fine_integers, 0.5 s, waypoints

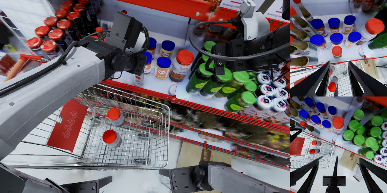R 277 -269 311, 45 2 -89, 2 -100 -1, 98. L 410 -41 188, 58 -33 -75, -49 -87 1, 44. Camera 61 -9 583, 45 -11 -88, -12 -99 6
27671,-26898,31068,-30417,-296,-7191,9820,40999,-4127,18754,26817,-6931,10151,4401

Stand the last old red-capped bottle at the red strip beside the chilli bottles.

27675,-26890,31078,-30412,-302,-7199,9820,41567,-3925,20154,26775,-6709,10569,4437
